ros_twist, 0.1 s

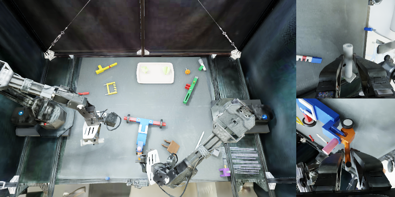R -213 18 78, 48 51 -72, -81 -5 -58, 11. L -135 212 122, -44 -12 -89, -90 -2 44, 19. Camera -319 -5 974, 41 -2 -91, -2 -100 2

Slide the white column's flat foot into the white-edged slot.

right_twist: {linear: {x: 0.000, y: 0.000, z: 0.000}, angular: {x: 0.00, y: 0.00, z: 0.00}}
right_gripper: {position: 0.000}
left_twist: {linear: {x: 0.041, y: -0.075, z: 0.057}, angular: {x: -0.54, y: -0.34, z: 0.34}}
left_gripper: {position: 0.000}
